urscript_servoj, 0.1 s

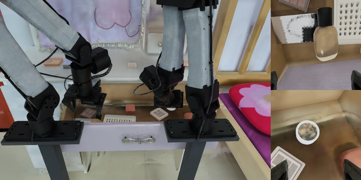R joints 36 107 13 21 40 44, 228 -198 -74, 57 -38 -73, -33 -92 23, 68. L joints -43 73 22 -36 -6 -34, 127 134 -24, 11 3 -99, -15 -99 -5, 88. Camera -411 -3 413, 84 -5 -55, -5 -100 3
servoj([0.6284, 1.8601, 0.2350, 0.3654, 0.7006, 0.7738]) # right
rq_move(77) # right
servoj([-0.7481, 1.2672, 0.3911, -0.6332, -0.0964, -0.5964]) # left
rq_move(26) # left

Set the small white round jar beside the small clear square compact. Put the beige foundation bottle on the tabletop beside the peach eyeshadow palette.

servoj([0.6763, 1.9368, 0.2252, 0.5257, 0.7844, 0.9415]) # right
rq_move(75) # right
servoj([-0.7925, 1.3319, 0.4063, -0.5645, -0.1261, -0.6830]) # left
rq_move(24) # left
